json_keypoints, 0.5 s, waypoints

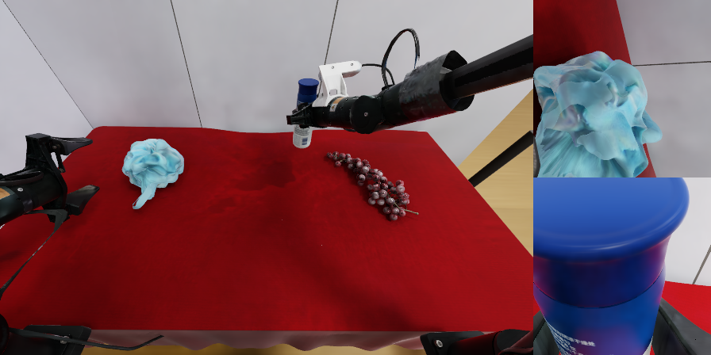R 482 -118 170, 81 34 -48, 38 -92 -1, 47. L 301 342 151, 91 -12 -39, 36 -20 91, 99. Camera -1 -16 455, 67 -1 -74, 0 -100 1
{"right": {"points": [385.4, -159.1, 227.9, 469.4, -87.2, 170.6, 495.2, -148.9, 169.9]}, "left": {"points": [191.1, 357.0, 197.7, 322.3, 330.2, 205.0, 278.9, 354.2, 96.4]}}

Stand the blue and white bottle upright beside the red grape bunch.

{"right": {"points": [339.8, -327.5, 238.1, 450.1, -301.7, 188.6, 447.7, -361.1, 188.0]}, "left": {"points": [190.9, 357.1, 197.5, 322.1, 330.4, 205.0, 278.5, 354.4, 96.0]}}
